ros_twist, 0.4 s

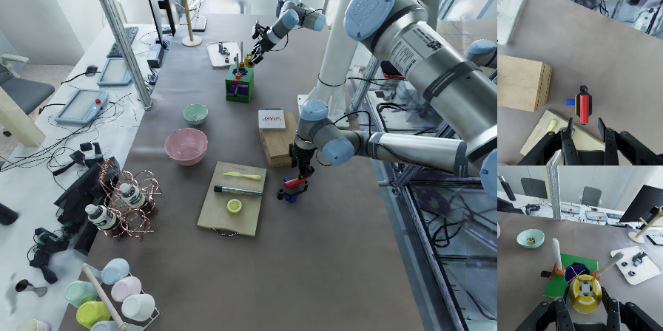R 406 -171 215, 60 -16 -78, -5 -98 17, 63. L 215 554 197, 0 0 -100, -39 92 0, 55. Camera 397 1114 1000, 1 -59 -81, -100 -2 1

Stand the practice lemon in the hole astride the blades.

right_twist: {linear: {x: 0.084, y: -0.006, z: -0.053}, angular: {x: 0.09, y: -0.07, z: -0.05}}
right_gripper: {position: 0.023}
left_twist: {linear: {x: 0.000, y: 0.000, z: -0.001}, angular: {x: 0.00, y: 0.00, z: 0.00}}
left_gripper: {position: 0.055}
